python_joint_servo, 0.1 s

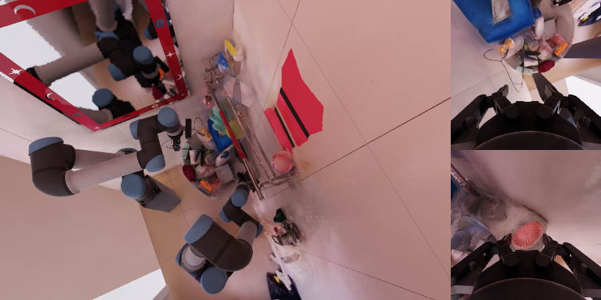R joints -171 -68 137 -191 -83 4, 486 -63 51, 50 20 -84, 16 -98 -14, 70. L joints -205 -116 116 -88 -90 17, 326 300 313, -2 1 -100, -67 -74 0, 85. Camera 214 -149 1527, 19 20 -96, 72 -69 0
right.servo_j([-2.989, -1.185, 2.385, -3.328, -1.447, 0.066])
right.gripper.move(0.070)
left.servo_j([-3.577, -2.031, 2.029, -1.544, -1.569, 0.298])
left.gripper.move(0.085)

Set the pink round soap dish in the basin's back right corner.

right.servo_j([-2.989, -1.165, 2.380, -3.344, -1.447, 0.067])
right.gripper.move(0.085)
